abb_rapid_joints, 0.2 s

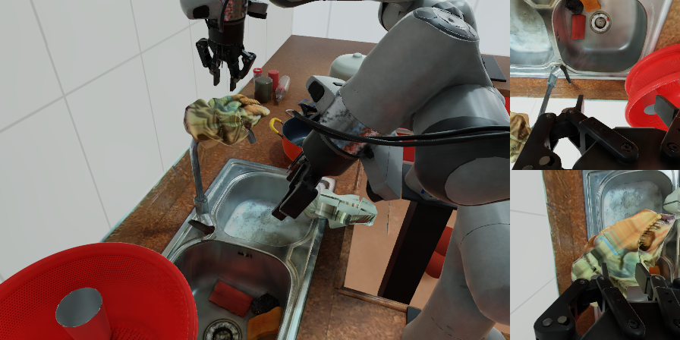R joints 40 30 -4 -51 -10 83 -50, 576 75 453, 13 -15 -98, -99 8 -15, 40. L joints 1 -63 9 -161 2 127 5, 351 358 393, 48 -3 -88, 0 100 -3, 87. Camera 250 799 793, 26 -75 -60, -94 -33 0
T_ROB_R: MoveAbsJ [40.2,30.4,-3.9,-51.4,-10.0,83.5,-50.2], vmax, fine, tool0;
T_ROB_R: g_MoveTo 39.7;
T_ROB_L: MoveAbsJ [1.3,-62.7,9.0,-160.7,2.5,126.7,5.1], vmax, fine, tool0;
T_ROB_L: g_MoveTo 87.5;

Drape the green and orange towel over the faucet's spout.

T_ROB_R: MoveAbsJ [41.1,18.8,-3.5,-64.6,-10.9,85.2,-49.6], vmax, fine, tool0;
T_ROB_R: g_MoveTo 39.1;
T_ROB_L: g_MoveTo 87.6;
